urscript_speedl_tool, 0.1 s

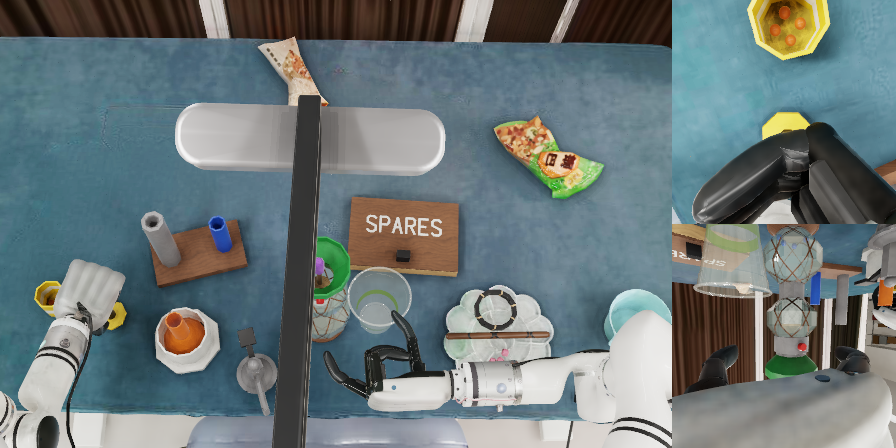R 38 1028 303, -49 26 83, -86 1 -51, 98, tips -2 74 140, -10 162 144, -18 70 92, -34 75 80, -51 77 69. L -359 1168 381, 1 100 0, 25 0 97, 28, tips -2 97 119, 17 124 146, 20 69 88, 37 74 78, 53 77 69. Camera 1209, 0 91 42, 100 0 0

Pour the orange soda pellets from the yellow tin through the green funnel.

speedl(in_tool([0.000, 0.000, 0.000, 0.00, 0.00, 0.00]), a=5) # right
rq_move(3) # right
set_thumb([0.000, 0.000, 0.000]) # right
set_index([0.000, 0.000, 0.000]) # right
set_middle([0.000, 0.000, 0.000]) # right
set_ring([0.000, 0.000, 0.000]) # right
set_little([0.000, 0.000, 0.000]) # right
speedl(in_tool([0.041, -0.022, -0.028, -0.24, -0.62, -0.32]), a=5) # left
rq_move(169) # left
set_thumb([0.000, 0.000, 0.000]) # left
set_index([0.000, 0.000, 0.000]) # left
set_middle([0.000, 0.000, 0.000]) # left
set_ring([0.000, 0.000, 0.000]) # left
set_little([0.000, 0.000, 0.000]) # left
